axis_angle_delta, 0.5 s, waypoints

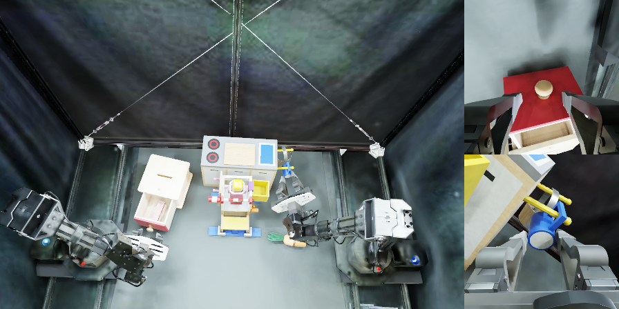R 247 -200 144, 98 3 -21, 16 -75 64, 33. L 48 276 82, 52 11 -85, 20 95 24, 45. Camera -214 14 1245, 44 -1 -90, 2 -100 2

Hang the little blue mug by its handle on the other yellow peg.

right position: 0.1 1.1 -0.4; rotation: -0.66 -0.73 0.18 1.0; gripper: 0.0
left position: 0.2 0.2 -0.2; rotation: 0.63 -0.37 -0.68 1.3; gripper: 4.4
